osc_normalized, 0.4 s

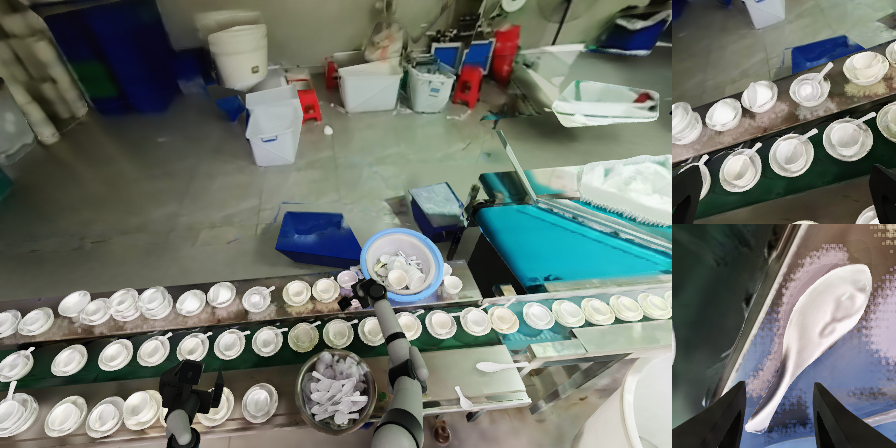R 626 -196 40, 18 -6 -98, 89 44 13, 37. L 278 263 371, 92 -1 -39, -13 -95 -29, 89. Camera -40 -66 1169, 70 -3 -71, -7 -100 -3

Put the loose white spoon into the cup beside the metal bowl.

[0.017, -0.001, -0.034, 0.000, -0.001, 0.000, 0.16, 0.000, 0.000, 0.000, 0.000, 0.000, 0.000, -0.98]
